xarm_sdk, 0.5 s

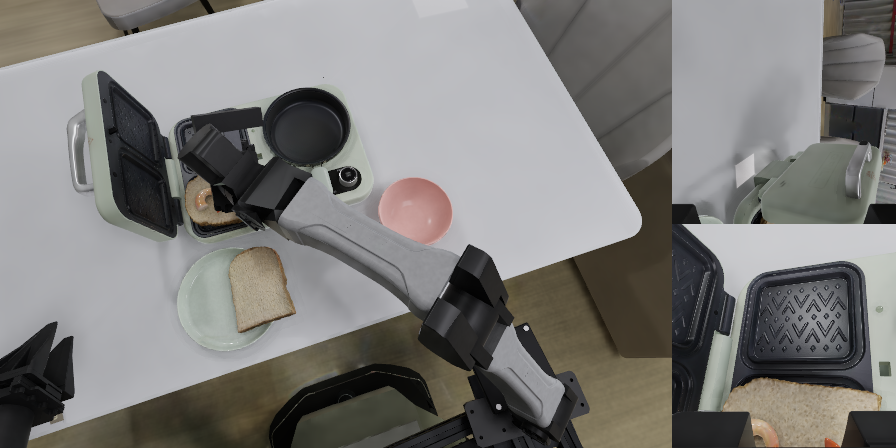R 465 95 101, 65 28 -71, 9 -95 -29, 14. L 279 327 198, 88 6 -47, 47 -1 88, 33. Camera 153 -13 744, 31 -8 -95, -27 -96 -1
right.set_servo_cartesian([465.1, 94.9, 100.6, -157.8, -39.8, -9.1])
right.set_gripper_position(165)
left.set_servo_cartesian([279.3, 327.5, 197.7, 117.8, -2.0, 92.8])
left.set_gripper_position(374)

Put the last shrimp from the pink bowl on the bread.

right.set_servo_cartesian([464.4, 96.3, 99.6, -157.8, -39.5, -8.9])
right.set_gripper_position(156)
left.set_servo_cartesian([279.3, 327.3, 197.7, 117.8, -1.9, 92.6])
left.set_gripper_position(367)
